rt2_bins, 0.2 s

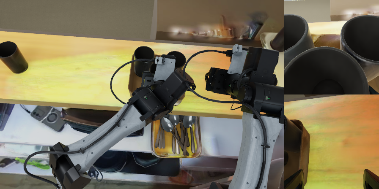R 368 -242 374, 66 11 -75, 0 -99 -15, 70. L 404 -64 313, 85 1 -52, -1 -100 -3, 70. Camera -3 5 942, 46 -2 -89, 5 -100 5

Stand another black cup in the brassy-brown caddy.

0 128 128 128 128 128 128 73 131 128 125 128 128 128 90
